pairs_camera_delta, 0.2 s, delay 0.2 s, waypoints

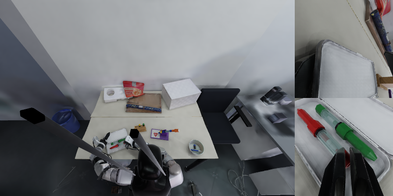R -198 389 977, -85 8 53, 32 -71 63, 3. L -361 340 997, 17 -46 87, 53 -70 -48, 81. Camera 1019, 0 -66 -75

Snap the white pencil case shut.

R: position x=+4 y=+8 z=+6 rotation rx=-0.5 ry=+1.3 rz=-1.7 grip=-1 | L: position x=+2 y=+0 z=+2 rotation rx=+0.3 ry=+0.3 rz=-0.3 grip=+1
